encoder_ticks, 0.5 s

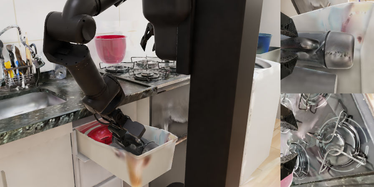R joints -20 -75 39 -144 55 -4 82, 362 -252 412, 45 -12 -88, 36 93 6, 52. L joints 27 66 -52 -105 -98 1 7, 55 170 116, 21 -64 -74, -1 76 -65, 38. Camera -718 893 668, 67 -67 -31, -71 -71 0
1817,1199,2490,406,2670,2003,2982,52,2354,2800,1459,853,935,2056,2124,38

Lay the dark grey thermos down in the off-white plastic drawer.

1817,1199,2490,406,2670,2003,2982,52,2411,2891,1462,743,954,2116,2091,0
